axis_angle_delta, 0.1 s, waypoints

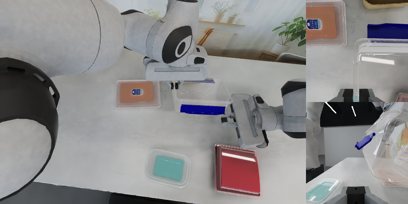R 465 -214 125, -18 98 -10, 98 18 0, 0. L 530 -17 205, -24 -4 -97, 18 -98 0, 7. Camera 137 2 768, 49 7 -87, 16 -99 1

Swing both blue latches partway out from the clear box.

right position: 0.0 0.3 0.3; rotation: 0.78 0.59 -0.22 0.5
left position: 0.0 0.0 0.0; rotation: -0.04 0.68 -0.73 0.3; gripper: 0.0
